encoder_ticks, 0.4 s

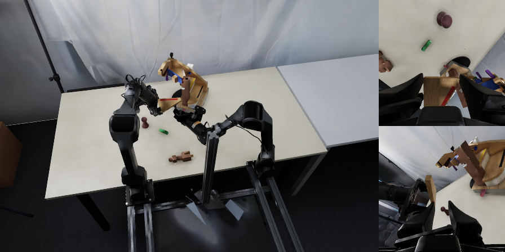R joints 68 106 -45 50 -57 22, 293 59 191, 88 46 -11, 26 -67 -69, 29. L joints -10 95 -73 -26 57 -92, 357 151 185, 25 -40 -88, 97 9 24, 78. Camera -560 166 1146, 62 -12 -78, -18 -98 0
2825,3255,1539,2613,1394,2300,29,1930,3132,1212,1750,2696,1007,78

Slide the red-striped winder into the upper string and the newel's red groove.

2822,3266,1529,2607,1402,2299,28,1916,3149,1235,1690,2643,1042,66
